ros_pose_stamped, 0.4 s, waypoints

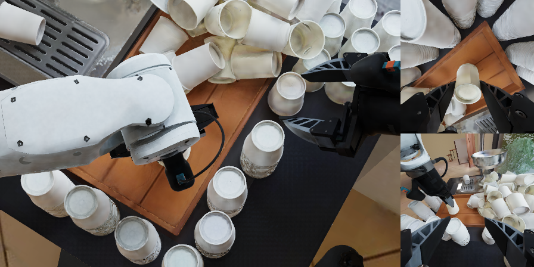R 429 -54 190, 11 82 -56, 96 -24 -17, 70. L 370 120 95, 13 2 -99, -53 85 -5, 47. Camera 143 28 959, 27 5 -96, 19 -98 0
right_pose: {position: {x: 0.4291, y: -0.0536, z: 0.1897}, orientation: {x: -0.720, y: -0.510, z: -0.321, w: 0.344}}
right_gripper: {position: 0.0695}
left_pose: {position: {x: 0.3698, y: 0.1202, z: 0.0953}, orientation: {x: -0.276, y: 0.959, z: -0.009, w: 0.063}}
left_gripper: {position: 0.0466}

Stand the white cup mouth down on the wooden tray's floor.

right_pose: {position: {x: 0.4284, y: -0.0593, z: 0.1882}, orientation: {x: -0.721, y: -0.514, z: -0.321, w: 0.337}}
right_gripper: {position: 0.0708}
left_pose: {position: {x: 0.3654, y: 0.1163, z: 0.0891}, orientation: {x: -0.260, y: 0.961, z: 0.018, w: 0.086}}
left_gripper: {position: 0.0428}
